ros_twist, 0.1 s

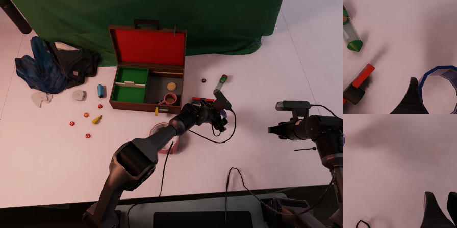R 243 -325 169, 30 -3 -95, -11 -99 0, 20. L 360 -147 73, 28 -56 -78, -90 -44 -1, 54. Camera -2 56 903, 42 -1 -91, -7 -100 -2

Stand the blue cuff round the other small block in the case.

right_twist: {linear: {x: 0.000, y: 0.000, z: 0.000}, angular: {x: 0.00, y: 0.00, z: 0.00}}
right_gripper: {position: 0.020}
left_twist: {linear: {x: 0.097, y: 0.098, z: 0.043}, angular: {x: -0.01, y: 0.00, z: 0.03}}
left_gripper: {position: 0.047}
